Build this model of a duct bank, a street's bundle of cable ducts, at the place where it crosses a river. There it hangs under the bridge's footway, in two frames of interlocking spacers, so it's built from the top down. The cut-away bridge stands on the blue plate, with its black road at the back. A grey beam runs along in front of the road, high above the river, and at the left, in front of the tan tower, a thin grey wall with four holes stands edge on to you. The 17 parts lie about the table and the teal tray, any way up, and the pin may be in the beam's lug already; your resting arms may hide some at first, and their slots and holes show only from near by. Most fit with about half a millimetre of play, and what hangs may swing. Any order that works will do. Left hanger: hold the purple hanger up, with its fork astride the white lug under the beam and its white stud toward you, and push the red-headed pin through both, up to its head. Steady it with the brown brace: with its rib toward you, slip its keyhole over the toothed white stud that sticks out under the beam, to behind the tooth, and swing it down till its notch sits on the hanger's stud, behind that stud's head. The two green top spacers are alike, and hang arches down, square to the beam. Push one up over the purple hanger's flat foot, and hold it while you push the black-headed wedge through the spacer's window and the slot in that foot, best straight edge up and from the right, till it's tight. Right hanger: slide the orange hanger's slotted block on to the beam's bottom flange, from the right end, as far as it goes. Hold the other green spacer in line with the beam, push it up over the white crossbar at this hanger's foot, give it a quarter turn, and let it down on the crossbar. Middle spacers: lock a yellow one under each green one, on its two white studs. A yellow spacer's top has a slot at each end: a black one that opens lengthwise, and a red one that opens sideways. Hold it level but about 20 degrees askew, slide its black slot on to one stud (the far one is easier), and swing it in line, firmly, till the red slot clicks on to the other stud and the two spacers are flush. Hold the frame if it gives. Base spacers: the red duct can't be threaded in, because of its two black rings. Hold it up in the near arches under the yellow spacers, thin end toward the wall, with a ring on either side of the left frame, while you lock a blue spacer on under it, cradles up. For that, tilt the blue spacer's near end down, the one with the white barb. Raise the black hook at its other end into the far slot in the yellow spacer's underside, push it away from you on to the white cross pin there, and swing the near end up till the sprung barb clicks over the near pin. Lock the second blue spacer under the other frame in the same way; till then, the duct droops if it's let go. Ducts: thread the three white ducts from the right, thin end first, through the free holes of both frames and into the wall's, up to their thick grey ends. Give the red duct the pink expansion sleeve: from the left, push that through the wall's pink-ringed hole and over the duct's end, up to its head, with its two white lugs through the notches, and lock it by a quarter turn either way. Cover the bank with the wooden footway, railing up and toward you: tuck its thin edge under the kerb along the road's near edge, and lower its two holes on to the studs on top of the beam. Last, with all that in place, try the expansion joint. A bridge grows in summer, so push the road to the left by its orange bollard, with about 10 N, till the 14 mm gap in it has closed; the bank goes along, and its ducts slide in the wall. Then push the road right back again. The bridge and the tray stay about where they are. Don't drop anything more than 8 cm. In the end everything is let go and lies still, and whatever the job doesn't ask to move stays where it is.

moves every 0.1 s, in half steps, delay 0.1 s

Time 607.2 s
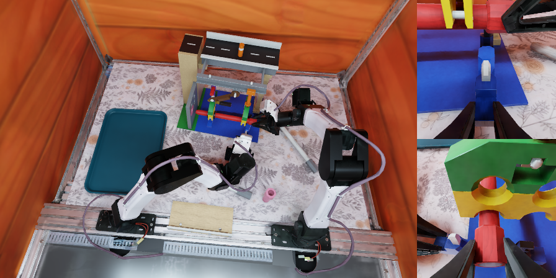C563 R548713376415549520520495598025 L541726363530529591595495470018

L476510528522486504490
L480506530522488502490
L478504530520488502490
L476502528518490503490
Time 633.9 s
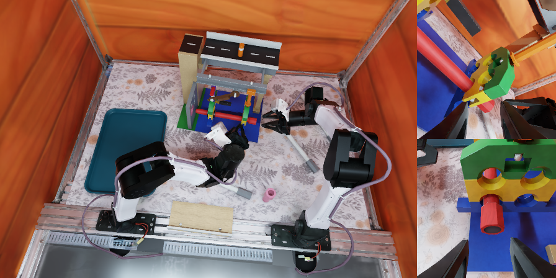C563 R557709374415549520520494598038 L532700364527514595558419496030

L465486511497490434500
L465500541497490440500
L460512571497488442500
L459524586500488450500
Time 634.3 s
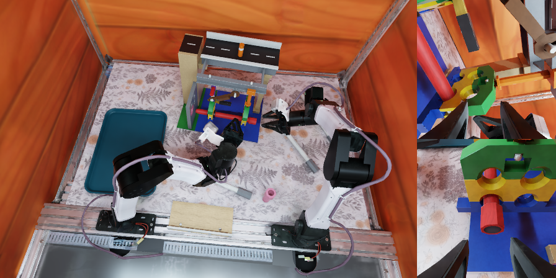C563 R557709374415549520520494598038 L527694368525505597521402500030

L468540581499492462500
L492538547500500476500
L504526520501504486500
L510520503502506494500
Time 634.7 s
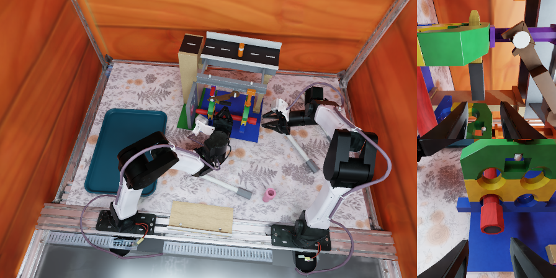C563 R557709374415549520520494598038 L521695379518501598501400501030

L510524501
L510528501
L508532501498504504500
L506530502498504504500
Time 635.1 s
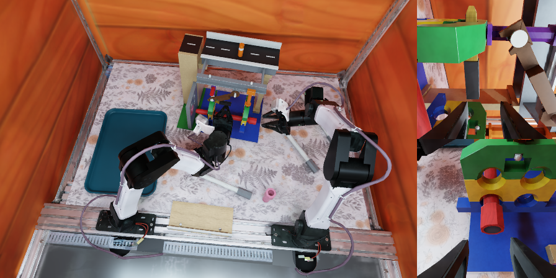C563 R557709374415549520520494598038 L521695379519499598498400500030

L504518502
L500506500
hold
L496504502
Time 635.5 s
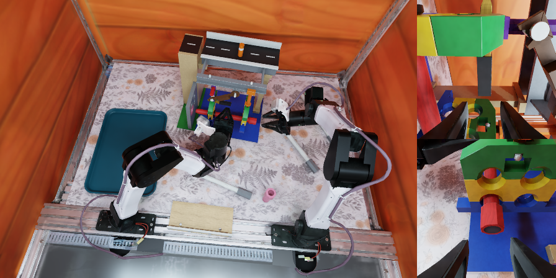C563 R557709374415549520520494598038 L523698379521500598499400500030

L496504502
L496506502
L496506500
L498506500
L498506500
L498506500
L498504498
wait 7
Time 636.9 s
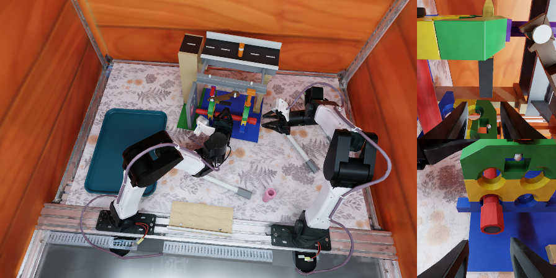C563 R557709374415549520520494598038 L522698380521500598499400500030

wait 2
L500506506498500504500
L501512512497500508500
L502510524496500506500
L505506532498500506500
L508502529
L514494529500504502500
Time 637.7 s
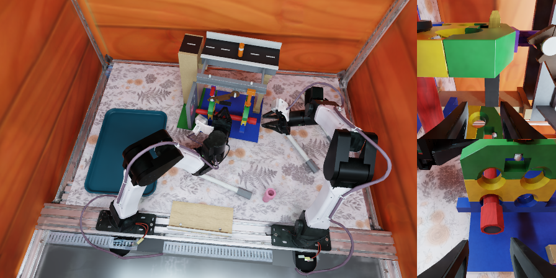C563 R557709374415549520520494598038 L521700382519501598501400501030

L516490525
L516490527502504498500
L514494527
L514496519
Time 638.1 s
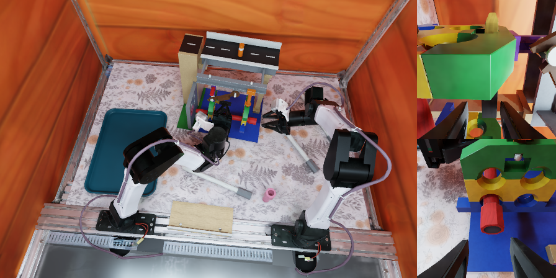C563 R557709374415549520520494598038 L521699385520501598501400501030

L514490519
L514486521502504496500
L514486519
L511492515
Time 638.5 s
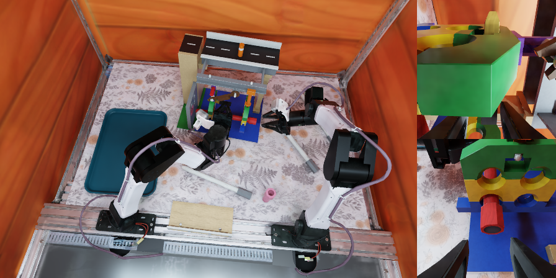C563 R557709374415549520520494598038 L522699387521500598500400500030

L511494511
L513494509
L511494509
L509496507
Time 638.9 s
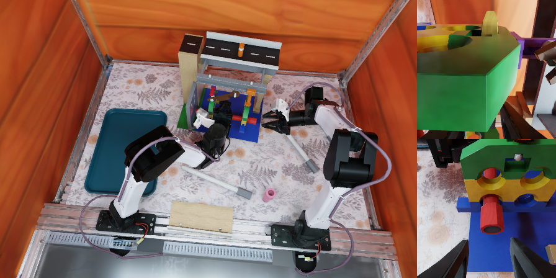C563 R557709374415549520520494598038 L522698388521500598500400500030

L504498504
hold
hold
hold
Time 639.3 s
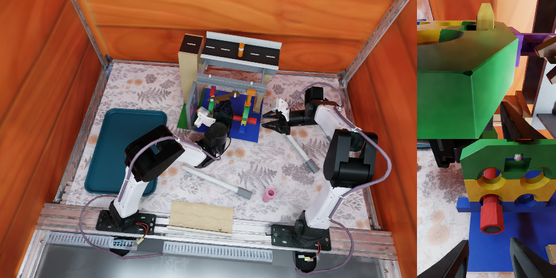C563 R557709374415549520520494598038 L523698389522500598500400500030

hold
hold
L500500500500500498469
L500500500500500500469
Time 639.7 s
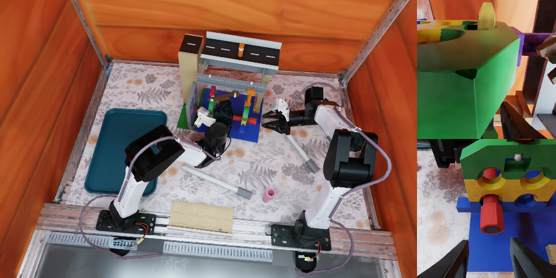C563 R557709374415549520520494598038 L523698389522500598499400500030

L500500500502500500488
L500498500502500500487
L500498500502500500487
hold
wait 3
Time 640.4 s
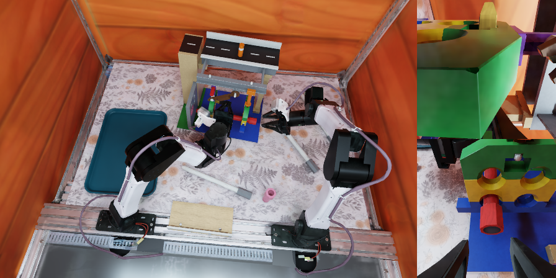C563 R557709374415549520520494598038 L523698389522500598499400500013

L494498502500496500490
L488496505502494500490
L482494505502492498490
L482492505502492498490
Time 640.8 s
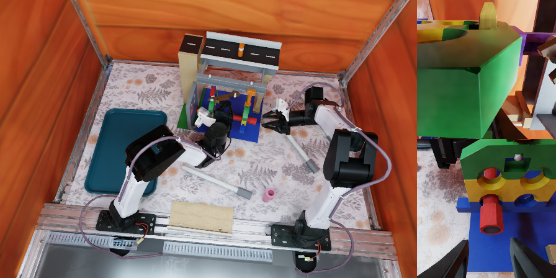C563 R557709374415549520520494598038 L523698389522499598499400500013

L477490508502490498490
L473488510502488498490
L467486511502486498490
L465486513504484498490
L463486513504486498490
L461486513504486498490
L461486511504488498490
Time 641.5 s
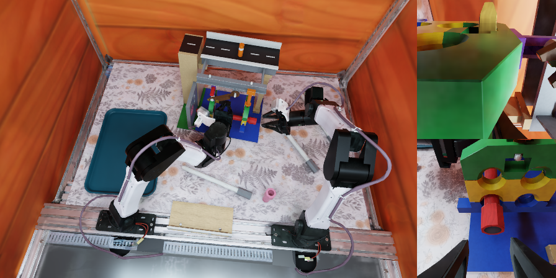C563 R557709374415549520520494598038 L523698389522499598498400500013

L461486511502488498490
L463486509502488498490
L463488509502488498490
L463486509502488498490
L463486509502488498490
L463488509502488498490
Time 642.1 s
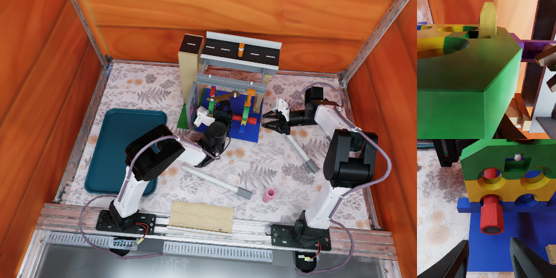C563 R557709374415549520520494598038 L522698389521499598498400499013

L465488509502488498490
L467488509502488498490
L469488509502488498490
L469488509502488498490
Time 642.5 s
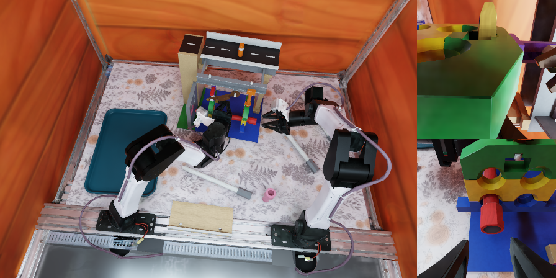C563 R557709374415549520520494598038 L522698389522498598498400499013

L469488509502488498490
L469488511500488498490
L469488511500488498490
L469488511500488498490
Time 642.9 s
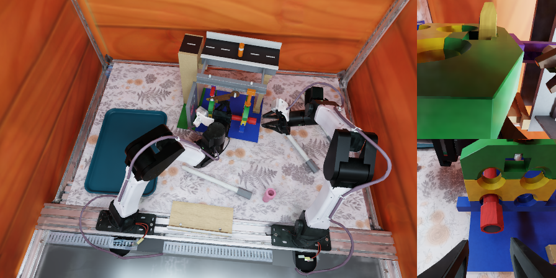C563 R557709374415549520520494598038 L522698389522498598498400499013

L469488511500488498490
L470482506502486496490
L470478504504486494490
L466474507504486494490
L463472509504484494490
L465472509504484494490
L465472509504484494490
L465472509504484494490
L465472509504484494490
L465472509504484494490
L465472509504484494490
L465472509504484494490
L465472509504484494490
R514510499502504496509 L488472499505494494490
R526520498501508492509 L509470487505506494490
R555524487499516488513 L511478487502506496490
R578528478495524486509 L513484485500508500490
R609528459493534483513 L513484487500506500514
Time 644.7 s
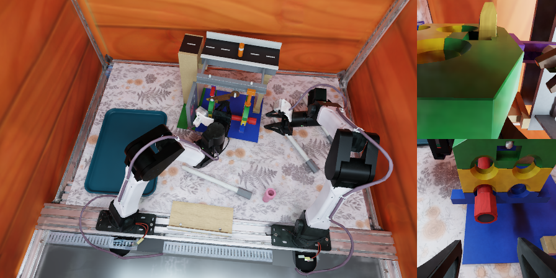C563 R561711375416549524524495597052 L522698389523498597498400499013

R630518447496540480509 L513484487500506500508
R639516431496546478505 L513484489500506500507
R638520421494548476500 L517486485500506500500
R627532405490548475500 L521488482500506500500
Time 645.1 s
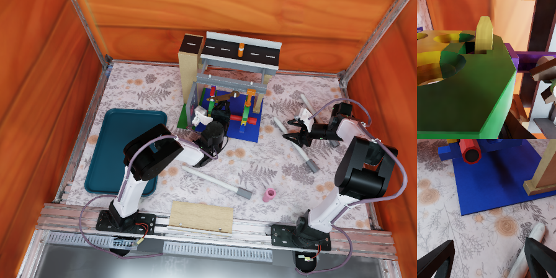C563 R583715367427555540547498588063 L521697390522498598498400498022

R620538396486548475500 L520488480500506500500
R609546381484550477500 L512484475502504498500
R600548373482550477500 L501478468504500494500
R576550371480548480500 L494480450506500496500
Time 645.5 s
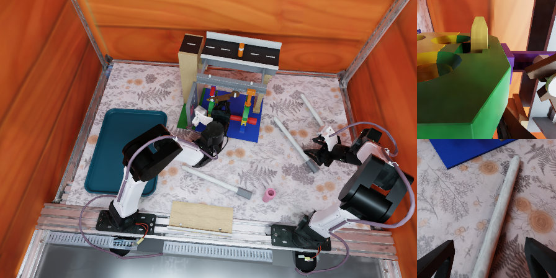C563 R603720351445563555571500571063 L521697389523499597499400499022

R560550379480544482500 L491482437506498496500
R538544399481534484500 L494486432505506510500
R525540416483526485500 L501494436502512526500
R510528445487514489500 L495498434504516544500
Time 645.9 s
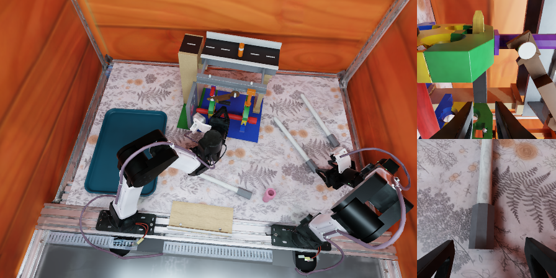C563 R614726334464570561586501550063 L519696379525499597502400499022

R501520464491508491500 L492504430505518560500
R496514478493502493500 L487520419506524576500
R495512482493500493500 L485530411509530586500
R495510484493500493500 L481542413509534592500
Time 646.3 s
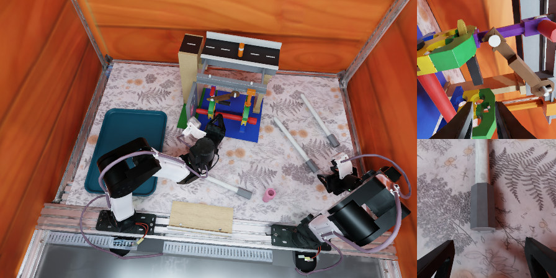C563 R615728330468572561589501546063 L514694369530503595526404495022

R495510484493500493500 L480548421512538595500
R495508484496500494500 L476548448512540595500
R495508486496500494500 L469548468512542595500
R497506492 L466532497514544593500
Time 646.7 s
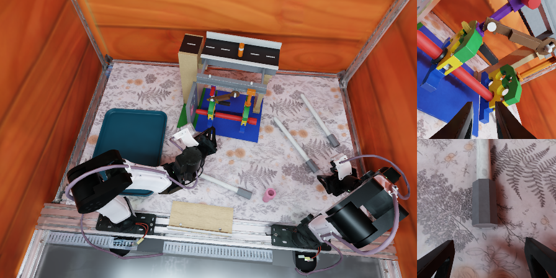C563 R615728329469573561589499546063 L508696359539511591557419485022

R498504494 L459520519515546591500
L451522516513554589500
L446528504509562590500
L440526481509570586500
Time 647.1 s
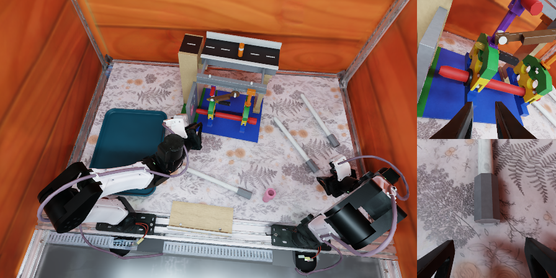C563 R615729328471575559589499546063 L495695363546523586583454468022

L439524461510576579500
L451518444511574565500
L463512435510572553500
R496492504502498504500 L487510439507560538500
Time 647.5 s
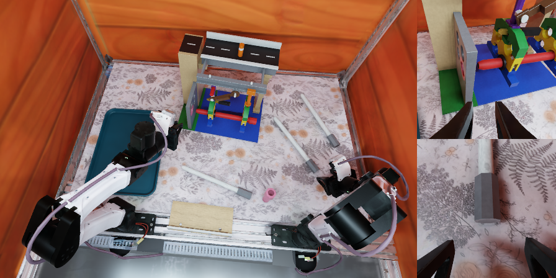C563 R615729328471575559589499546063 L478696362554536576584488447022

R496484506504498506500 L498508450506550524500
R496484506504498506500 L515500465503538512500
R496484506503500508500 L518496478500526506500
R496484506503500508500 L521492486500518500500
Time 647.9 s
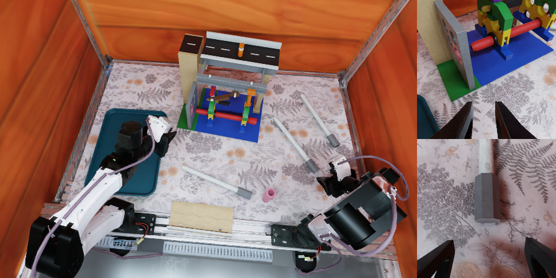C563 R615729328471575559589498546063 L474699356561543567574500432022

R496484506503500508500 L518486495500514498500
R497484508504500506500 L516482497502512496500
R499484508504500506500 L516482499502510496500
R499486508504500506500 L512484501502506496500
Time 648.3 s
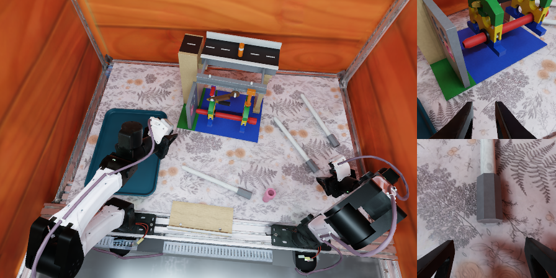C563 R614729327470575559589499546063 L475699354563544564571500430022

R500488506 L508490503
R500494504 L504498502
hold
hold
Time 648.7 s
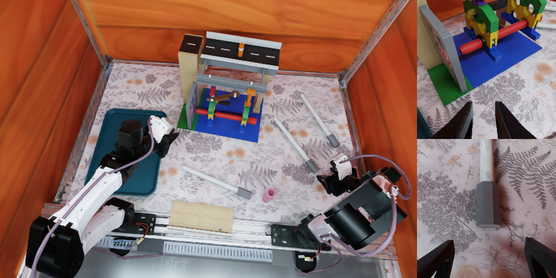C563 R614727329469573561589500547063 L477697354566542562569500428022

hold
hold
R500504500
R498504500
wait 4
R496502504502498502500
R493500509
R493504511504498504500
R495506512
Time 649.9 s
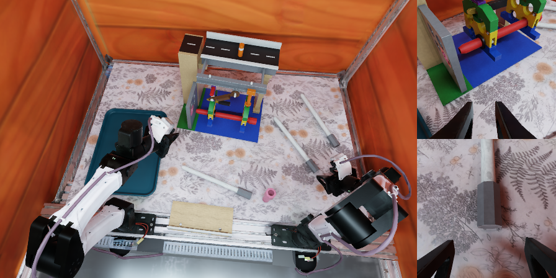C563 R614727329467573561589501546063 L477698354566542562569500427022

R493510515
R491512515
R489514515
R489518511
